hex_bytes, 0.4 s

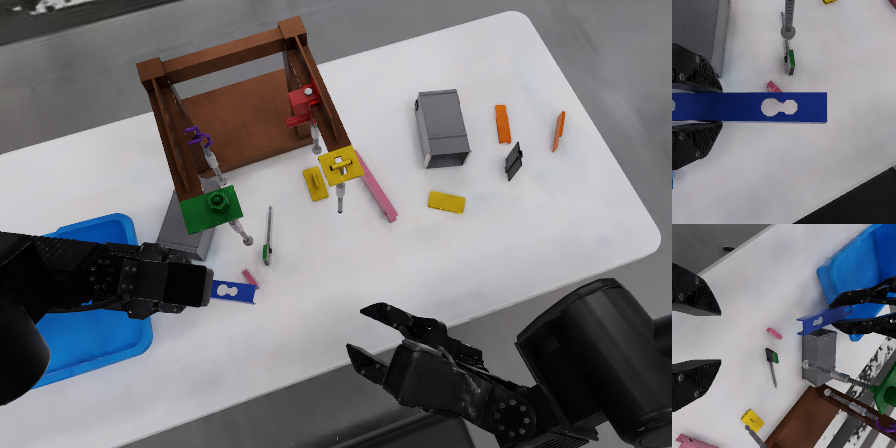R 38 628 84, -58 69 42, 39 -22 90, 41. L -223 685 160, 20 97 16, -12 18 -98, 27. Camera 817, 0 94 35, 100 0 0

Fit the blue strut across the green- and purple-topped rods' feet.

8008008008008008009AAA567F28637F588E904FFF
